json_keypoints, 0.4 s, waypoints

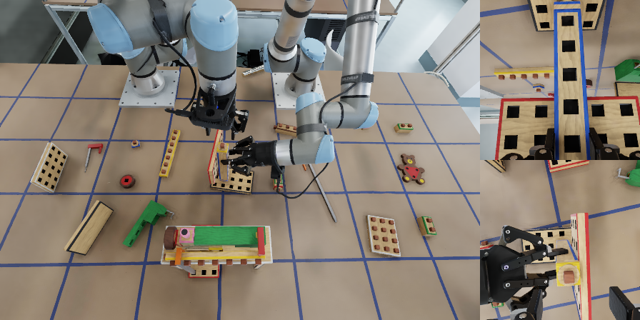R 494 -1 302, 0 0 -100, -18 -98 0, 66. L 496 12 177, -16 -89 -43, 98 -18 -1, 32. Camera 869 24 809, -50 5 -87, 2 100 4
{"right": {"points": [493.9, -0.7, 421.6, 502.1, 41.2, 301.5, 486.5, -42.9, 301.6]}, "left": {"points": [515.7, 118.7, 228.6, 522.0, 7.7, 176.4, 470.5, 17.0, 176.7]}}

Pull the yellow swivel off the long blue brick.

{"right": {"points": [494.1, 2.2, 360.6, 501.3, 44.4, 240.6, 487.7, -40.2, 240.6]}, "left": {"points": [515.6, 118.7, 228.6, 505.9, 10.6, 176.5, 486.3, 14.1, 176.6]}}
